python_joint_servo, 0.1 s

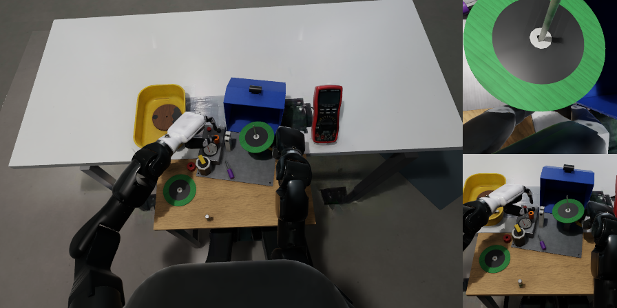R joints -42 11 -15 2 -102 11 55, 531 -115 56, 25 29 -92, 95 -24 18, 0, tips -6 97 165, -6 127 173, -16 96 119, -34 97 119, -51 98 109. L joints -52 31 -36 11 21 9 -19, 549 61 113, 14 -62 -77, 89 -27 38, 16, tips -13 98 169, -14 141 176, 1 103 122, 22 107 121, 38 109 117. Camera 154 -11 853, 40 3 -91, -2 -100 -5
right.servo_j([-0.725, 0.197, -0.259, 0.026, -1.772, 0.187, 0.961])
right.gripper.move(0.000)
right.move_thumb(-0.006, 0.097, 0.165)
right.move_index(-0.006, 0.127, 0.173)
right.move_middle(-0.016, 0.096, 0.119)
right.move_ring(-0.034, 0.097, 0.119)
right.move_little(-0.051, 0.098, 0.109)
left.servo_j([-0.900, 0.550, -0.622, 0.186, 0.366, 0.150, -0.334])
left.gripper.move(0.016)
left.move_thumb(-0.013, 0.098, 0.169)
left.move_index(-0.014, 0.141, 0.176)
left.move_middle(0.001, 0.103, 0.122)
left.move_ring(0.022, 0.107, 0.121)
left.move_little(0.038, 0.109, 0.117)

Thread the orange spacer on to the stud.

right.servo_j([-0.726, 0.196, -0.262, 0.036, -1.771, 0.188, 0.967])
right.move_index(-0.005, 0.126, 0.173)
left.servo_j([-0.963, 0.525, -0.591, 0.301, 0.289, 0.161, -0.477])
left.gripper.move(0.022)
left.move_thumb(-0.013, 0.098, 0.168)
left.move_index(-0.014, 0.140, 0.175)
